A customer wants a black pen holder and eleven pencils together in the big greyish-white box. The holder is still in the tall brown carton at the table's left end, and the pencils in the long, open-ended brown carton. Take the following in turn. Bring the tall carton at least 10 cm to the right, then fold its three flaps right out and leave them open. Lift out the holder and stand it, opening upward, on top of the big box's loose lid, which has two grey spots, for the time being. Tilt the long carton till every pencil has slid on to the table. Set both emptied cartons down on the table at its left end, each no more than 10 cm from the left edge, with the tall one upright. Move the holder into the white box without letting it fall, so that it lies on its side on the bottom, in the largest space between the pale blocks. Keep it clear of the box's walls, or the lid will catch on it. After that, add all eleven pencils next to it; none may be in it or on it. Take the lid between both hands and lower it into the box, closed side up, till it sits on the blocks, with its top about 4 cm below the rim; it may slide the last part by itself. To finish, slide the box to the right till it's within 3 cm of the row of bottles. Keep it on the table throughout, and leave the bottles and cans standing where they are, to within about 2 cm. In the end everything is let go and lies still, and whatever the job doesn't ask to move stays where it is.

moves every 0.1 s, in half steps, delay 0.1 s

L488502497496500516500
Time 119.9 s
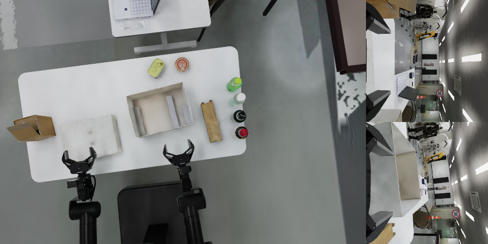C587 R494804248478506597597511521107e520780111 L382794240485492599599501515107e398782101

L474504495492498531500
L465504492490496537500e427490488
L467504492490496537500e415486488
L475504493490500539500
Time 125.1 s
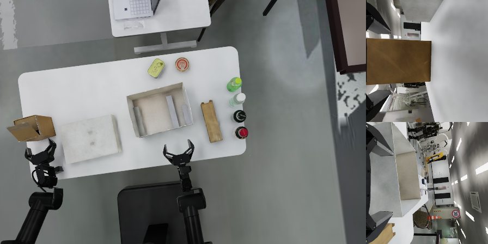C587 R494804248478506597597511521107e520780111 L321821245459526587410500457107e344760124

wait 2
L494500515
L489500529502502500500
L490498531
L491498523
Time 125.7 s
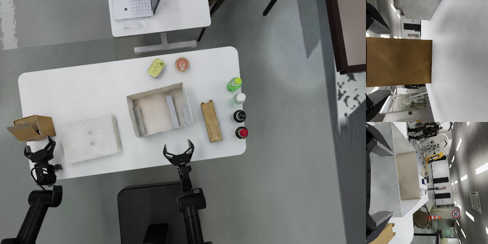C587 R494804248478506597597511521107e520780111 L320821248459526588409500458107e345760127

L494498519
L494500515
L495500509500502500500
L492500503500504500500
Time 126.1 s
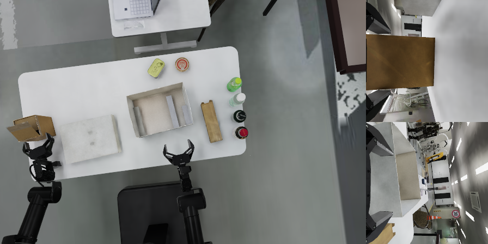C587 R494804248478506597597511521107e520780111 L318821252460525588409500458107e347761130

L492500501500506500500
L492500501500508500500
L495498506500510500500
L495498506500510500500
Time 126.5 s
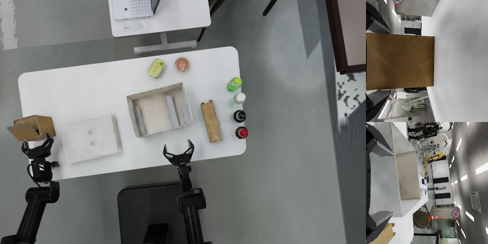C587 R494804248478506597597511521107e520780111 L318821252465526590407500464107e346761130

L495498509500512500500
L495500511500512500500
L492500515500506500500
L494500515500504500500
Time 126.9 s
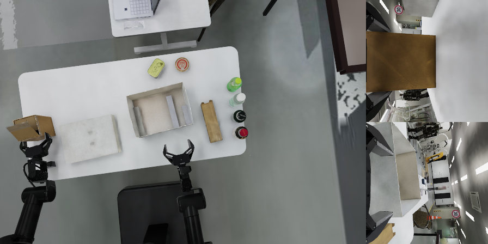C587 R494804248478506597597511521107e520780111 L317821254472526593404500471107e346760132

L498500516
L498500514
L500502514
L501502512
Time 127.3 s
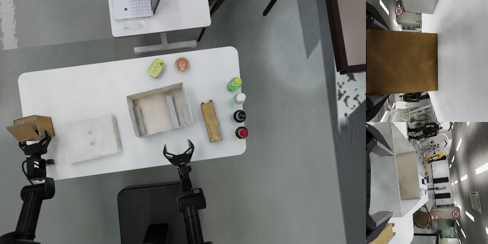C587 R494804248478506597597511521107e520780111 L316821257474526593404500473107e347760135

L499500506500500500460
L502500502500500500460
L502502500500500500460
L500500500500500500460
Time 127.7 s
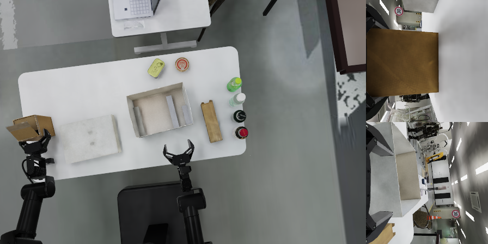C587 R494804248478506597597511521107e520780111 L316821258473526593404500473104e348761136

L500500500500500500460
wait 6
L505472494
L507442491
Re537496508 L505434491
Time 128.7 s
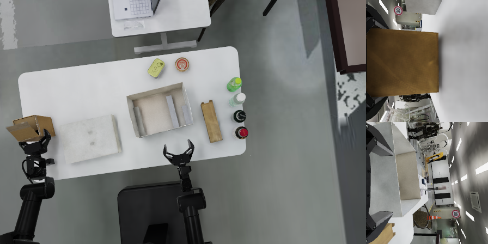C587 R494804248478506597597511521107e521779111 L317818258473526593404500472104e345759134

R493492493492496497491e562490503 L511436489502504500490
R486484484483490492491 L520436484
R488480485487492494493 L514448487
R488482483487492494490e562482503 L534466484500510502490
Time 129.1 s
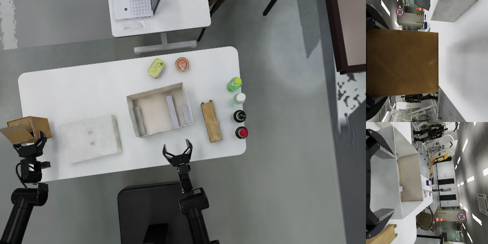C587 R493802246475514596597510523099e529778111 L319805255474525593404500473104e337751127

R486486482483492494491e567480510 L555478476498516504490
R484482484487492492493 L549482475500514504490
R486486484489494495490 L553492476500514502490
R486488482486494496492 L563500473498516502490
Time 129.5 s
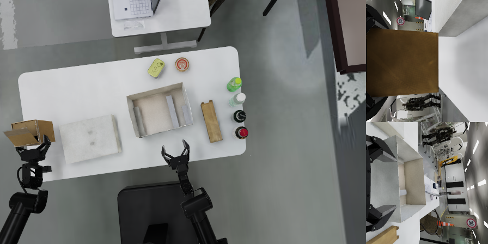C587 R490799243471525593596509527089e537775112 L328801251482525595402498482104e334745122

R488484485484494496494e533490514 L572500472498518504490
R493488491490496497500e527492513 L544500481500512504490
R493484493493494495491 L544500481500512502490
R487488486487494494491 L557498476500516502490
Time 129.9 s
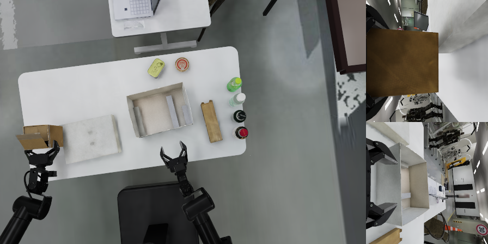C587 R488797240468534589595510530081e541774113 L340801247492526596400496493104e332743120

R487478488489494495494 L572498472498520504490
R491482493492494497500 L547500479498514502490
R491484493492494497491 L546500481500512502490
R487486488489494495491 L559498477500516504490
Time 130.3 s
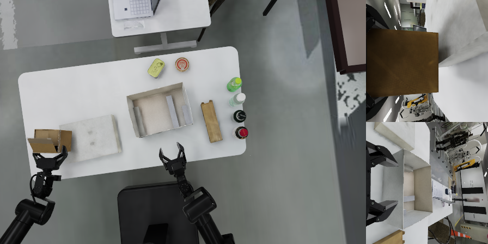C587 R486795238466543584594510534073e543774116 L351801242502527596400493504104e331740118

R485480488487494494494 L572498472498518502490
R491482495492496497500 L544500481498512502490
R490480497492496497491 L547500479500512502490
R487486488487494494491 L557500474500516504490
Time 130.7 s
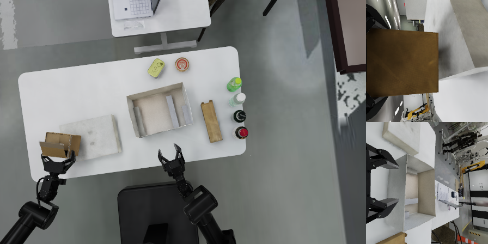C587 R484793236464551578593510536065e542775121 L363800238511528595401491514104e330738117

R485476490489494495494 L570500470498518502490
R488480497494496497500 L546500481498512502490
R488480497494496497491 L548498481500514502490
R485484488488494497491 L559498477500518504490
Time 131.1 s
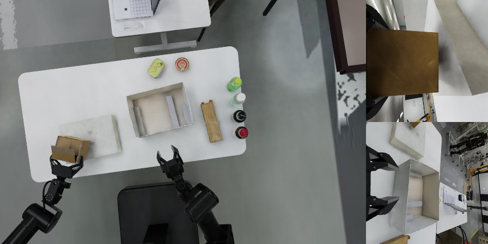C587 R482791233463559572592510539056e539777128 L374801233520529593404489524104e330738116

R483476490488492497494e477508558 L570500470498518502490
R488480499492496497500e497500546 L547498479498512502490
R494484501493496495491 L549498479500512502490
R491486491489494495491 L559498477500516502490
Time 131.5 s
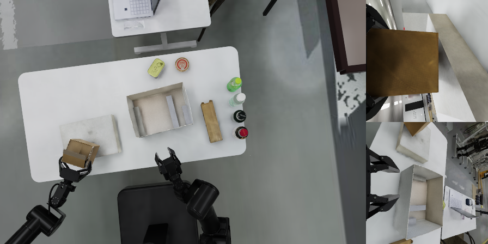C587 R480788231462566565590511542048e535778137 L385801229529531590407487535104e330737116

R485476492488494497494 L572498472498518502490
R498490500493496493500e543476545 L546498481500512502490
R498492498491494493491e549470544 L548494483500514500490
R495490487487492490491 L561498477500516502490
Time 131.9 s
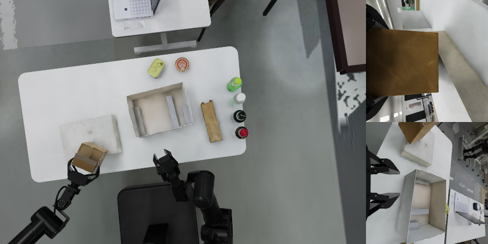C587 R477785228460571558589514544040e538776147 L396801224538532587411486544104e330738116

R497488492487494490494 L572494472500518502490
R498492496493496493500e560454537 L548496481500512500490
R499492494491496493491e564446540 L548494483500512502490
R502490486487492488491 L561498479500516504490
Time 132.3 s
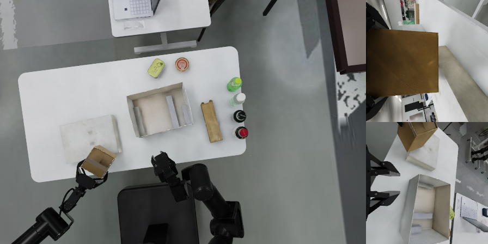C587 R474783226459577550587516547032e547769156 L407801219546534582417484553104e331741116

R499490488485492488494 L575494474500520502490
R500492496493496493500 L548496483500512500490
R501490494491496493491e538444537 L550498490500514502490
R496488485485494492491e543430549 L561504491501520506490
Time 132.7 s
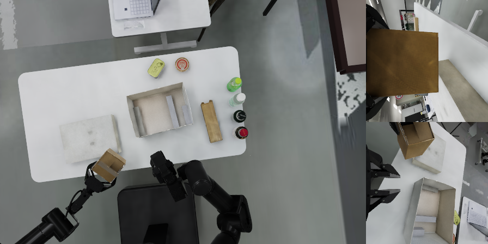C587 R472780224460582541585517550024e552761164 L419802215554536576424483562104e333744117

R505486491487494488494 L571500492502520504490
R501486492485494488491 L568506500503520506490
R495486487483492490492e508442549 L572512508505522511490
R495486491487494490495e513438544 L563514513503520510490
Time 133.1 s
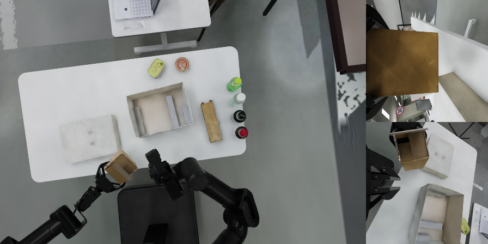C587 R470777220461588528583520553012e556751172 L432804213562539568435478573104e337751121

R503484494487496488490 L560514517503520508490
R499482490485494490491 L562518521505522511490
R495484491487494492500 L558518521505520511490
R482518496493496495500e495470524 L533506514504512504490
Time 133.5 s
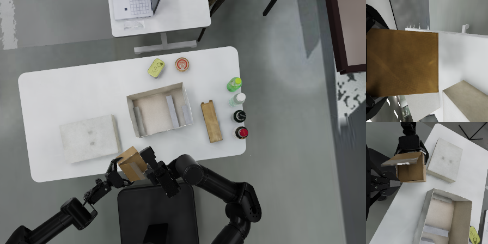C587 R468774217465592517581521554000e556742180 L444809216569543558449471581104e343758128

R472552501e492486515 L511498505
R488546503
R472518481
R454502465 Le495490511
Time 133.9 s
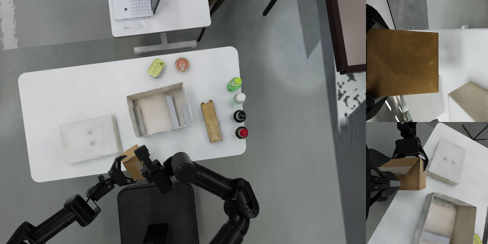C587 R462780218465592515581521555000e553740183 L447809217570544556452470583104e345760131

R464500466e490482519 Le494490513
R468490466e495468524
R469476470503502494500
R471480471
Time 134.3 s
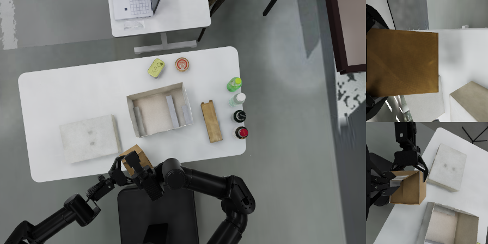C587 R453778211465593515581522555000e550738187 L447809217570544556453470583104e345759133

R464488466e481478524
R456490463e473474529
R469490470
R466508476
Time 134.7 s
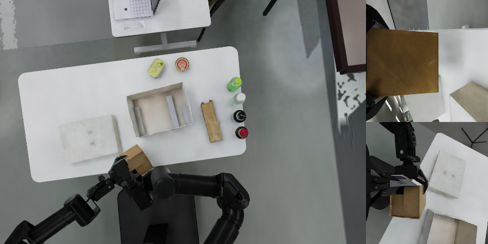C587 R444775205465592515581522555000e545736191 L447809217570543556453470583104e345759133

R455526475e461494522
R466524476e473480521 Le495492509
R475532489 Le495492511
R468548496
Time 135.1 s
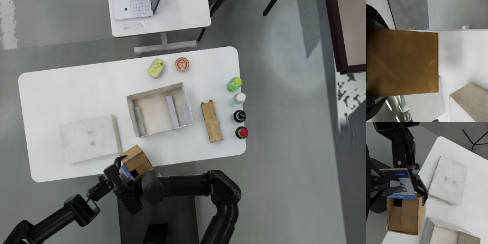C587 R436778201465592515581522555000e539735195 L447809217570543556452470583104e344758133

R479542490
R497524490e495484509
R506514499e505472511
R538494504511506495519
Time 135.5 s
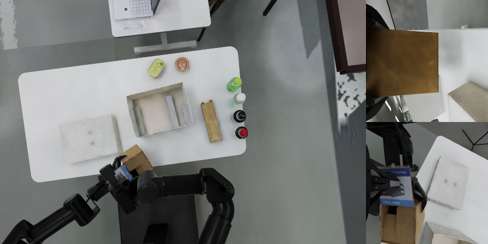C587 R431783200465592515580522555000e535735196 L447810217570544556452470583104e344758134

R564480507521512494519 L502496500
R562482503517512494515
R563508511517514494528e548480485
R570530522523516493525e553486478
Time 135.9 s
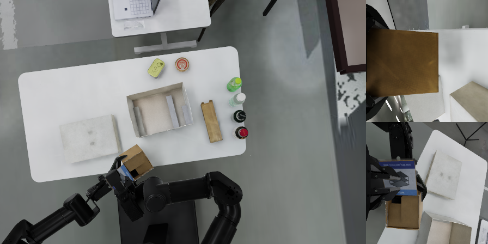C587 R439779201467590529584514553022e542732194 L447809217570543556453470583104e344757134

R560528517517512492516
R557534515513514491527
R558542519515516492524
R559546513513514491516
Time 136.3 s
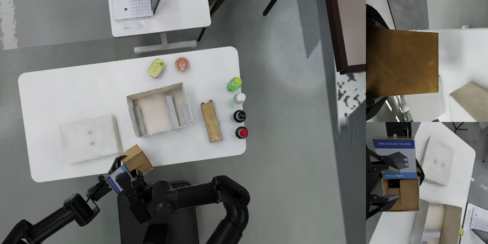C587 R448783206472584546588504547056e549732191 L447809217570543556453470583104e344757134

R542532505505508494500e522494486
R536526502503508494525e517490492
R537520512509510495525 Le497494510
R535524508507510495517 Le497494510
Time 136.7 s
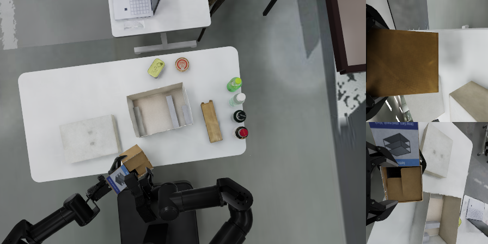C587 R454788209475581553590500543079e553732188 L447809217570543556452470583104e344757134

R534524502503508494500
R530520501503506494500
R528518503503506494500
R526520501500506496500
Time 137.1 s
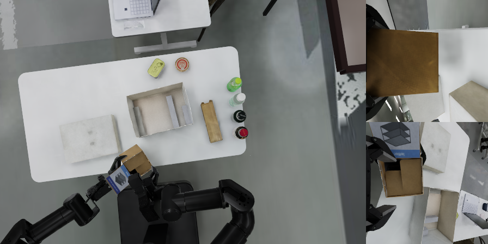C587 R458790211477578558592497540089e555733186 L447809217570543556453470583104e344757135

R526520501500508496500
R526520501500508496500e506492499
R522516501500506496500e504490502
R518506502
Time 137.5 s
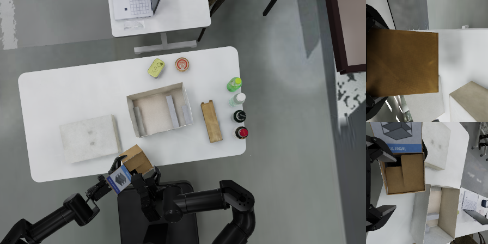C587 R460792211479577560593496537089e556734185 L447809217570544556453470583104e344756135

R514506502
R514506500
R514506500
R514506500
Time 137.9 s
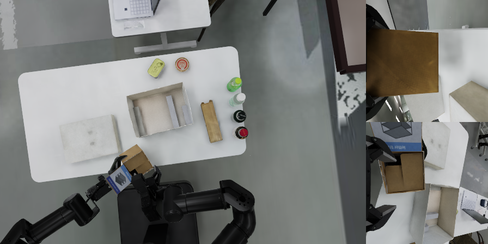C587 R460792211479577561593495537089e556733185 L447809217570544556453470583104e344756135

R510506499
R506504499
hold
hold
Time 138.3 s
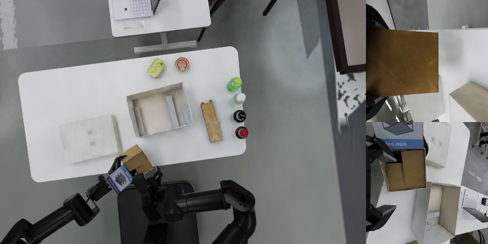C587 R462793211481577561593494536089e557733185 L447809217570543556453470583104e344756135

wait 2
R488516503496496504500
R475530505493490507500
R479536512497494506500
R488534517
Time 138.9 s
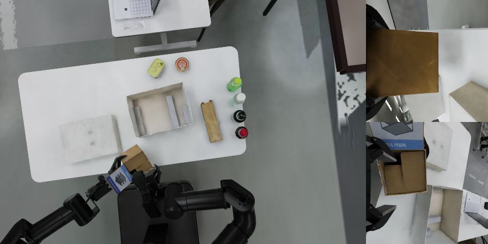C587 R459797213477578558592498539089e556733185 L447809217570543556453470583104e344756135

R488532513
R489526511
R489518509
R489512509
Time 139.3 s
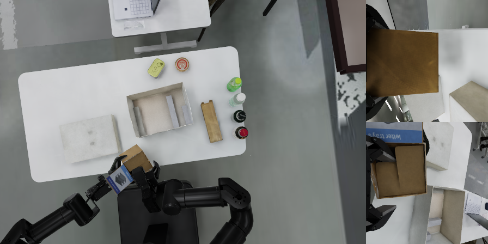C587 R458802216477578558592498539089e554735186 L447809217570543556453470583104e344756135

R491498507
R494488503
R498472504
R502464502
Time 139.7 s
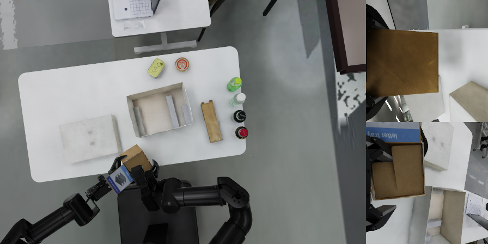C587 R457802216476578558592499539089e553735186 L447809217570543556453470583104e344756135

R506450501505504494492
R508440499507510489492
R487432509505504494482
R472432519502498500486
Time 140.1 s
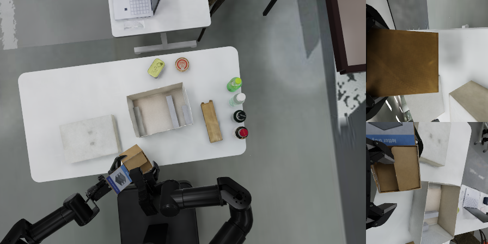C587 R459793216483578560593493535081e552732188 L447809218570543556452470583104e344756135

R460442536504498502473
R449454542504498502480
R455474537493498493488
R466484532484496484500e443450544
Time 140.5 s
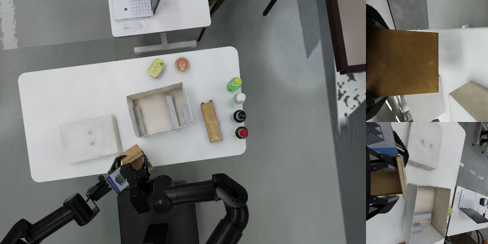C587 R452784222484580558593493536054e546727194 L447809218570543556452470583104e344756135

R470486533484496482500e441438542
R472482535486496482500
R465496540489496489500
R458506548495496493500
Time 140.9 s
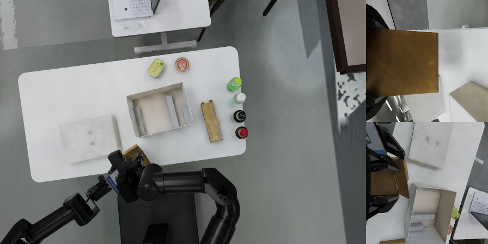C587 R447783227493588547591486539053e536718201 L447809218570543556452470583104e344756135

R492488501493498491500e472458513
R525462457493498487500e504442504
R534476446501498492500
R530508447
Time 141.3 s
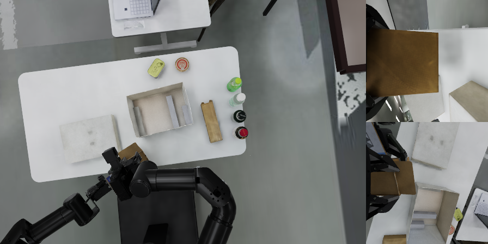C587 R447780225499591542590482540053e531711203 L447809218570543556452470583104e344756135

R524524450e517490496
R519536454e506488499
R517540458
R512536463
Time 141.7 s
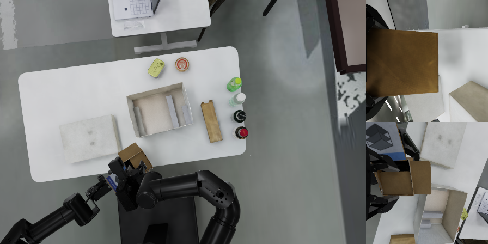C587 R452785216499590543590482540053e534710202 L447809218570544556452470583104e344756135

R502542486e485500504
R493552507e475496509
R492542513
R493530509
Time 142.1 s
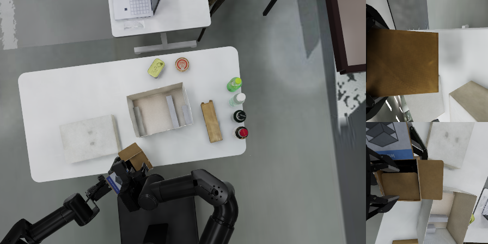C587 R453794214499591542590482540053e533712203 L447809218570543556452470583104e344756135

R497524508
R503520508e490488503
R509506505e496476502
R513490510
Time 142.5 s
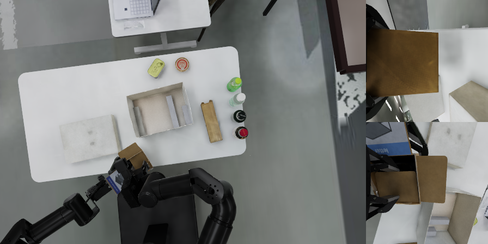C587 R453799215499591542590482540053e531712203 L447809218570543556452470583104e344756135

R512476503
R512466499
R518452500500500498487
R524442501500500498487e525448489
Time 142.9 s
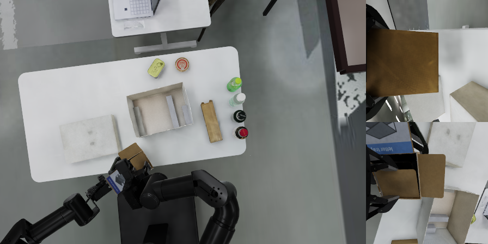C587 R455794214499591541589482541051e534707202 L447809217570543556453470583104e344756135

R531442508502502500475e534446484
R535448512504500502481
R540466519502500500486
R544480523502500500495
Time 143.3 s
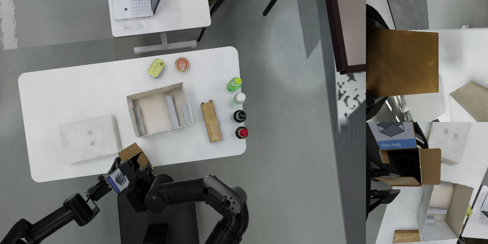C587 R462784215500591542589482541025e540699199 L447809217570543556453470583104e344756135

R523474509502500500490
R503462492502502500491
R474474481502500502480e475472507
R456494479500498502484e454480519
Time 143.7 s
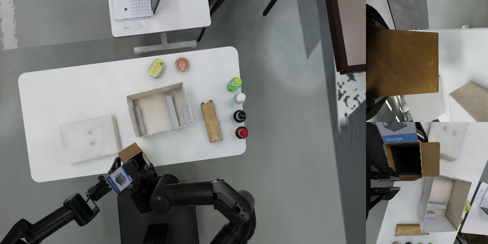C587 R465779215500591542590482540011e544696197 L447809217570543556453470583104e344756135

R466530494500496498494
R484556514
R517560524
R537548532
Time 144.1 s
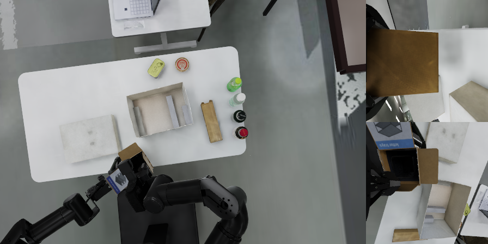C587 R461785216500590543589481540000e539696200 L447809217570543556453470583104e344756135

R530526523
R520522518
R516528520
R522536523
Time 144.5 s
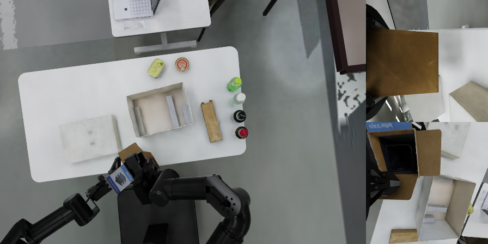C587 R466791221500591542589481541000e541698199 L447809217570543556453470583104e344756135

R520536520
R498500498
R478462477
R465462472500494514500
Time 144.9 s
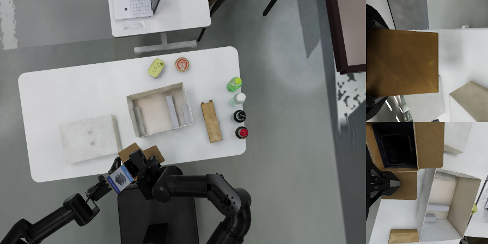C587 R468794222501591541590481540000e543700198 L447809217570543556453470583104e344756135

R466484476499488526500
R477498475497490528500
R479500475495490528500
R481500476495490526500
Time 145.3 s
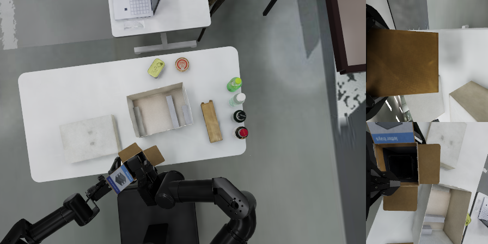C587 R461790217482590540588497547000e548700196 L447809217570543556453470583104e344756135

R486500480498494522500e537526478
R488502483496496518500e530526481
R493502487497498510500
R493500491499496508500
